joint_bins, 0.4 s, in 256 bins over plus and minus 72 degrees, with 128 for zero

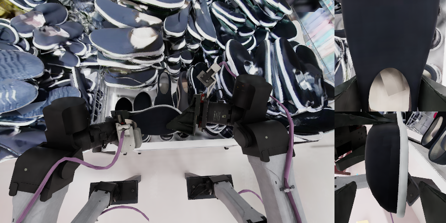R joints 7 69 79 -46 -63 24, 227 -44 370, 26 93 -27, 47 -37 -80, 77. L joints -12 63 78 -60 44 67, 241 82 322, 35 -79 -50, -88 -10 -46, 56. Camera 109 -5 764, 35 -4 -94, -5 -100 3

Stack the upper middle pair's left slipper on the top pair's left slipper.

133 128 125 134 132 132 182 128 128 128 128 128 128 124
